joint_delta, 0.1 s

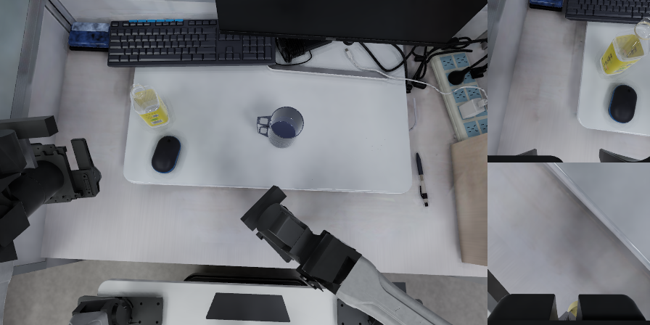R joints 53 86 55 -38 1 7, 174 -75 76, 24 28 -93, 71 -70 -3, 0. L joints 6 74 76 -58 0 0, 287 333 217, 55 5 -84, 9 -100 0, 74. Camera 200 17 807, 20 0 -98, 1 -100 0

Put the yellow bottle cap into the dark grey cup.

R494476547426499539500 L500500500500500500499
